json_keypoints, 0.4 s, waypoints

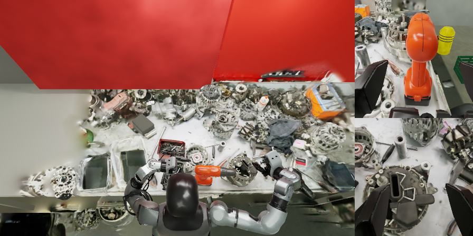R 233 -353 225, 68 35 -64, 45 -89 -1, 57. L 198 -26 177, -6 -99 -10, -100 6 1, 81. Camera -81 43 1098, 52 -1 -85, 2 -100 2
{"right": {"points": [151.3, -394.5, 302.8, 215.6, -318.2, 225.8, 250.4, -387.4, 225.1]}, "left": {"points": [205.7, 93.0, 189.0, 147.8, -23.1, 178.2, 248.8, -29.3, 176.8]}}

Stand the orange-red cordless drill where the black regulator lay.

{"right": {"points": [151.1, -394.8, 302.6, 215.3, -318.2, 225.6, 250.3, -387.9, 224.9]}, "left": {"points": [205.8, 94.4, 190.8, 148.3, -22.1, 180.1, 249.6, -27.8, 179.2]}}
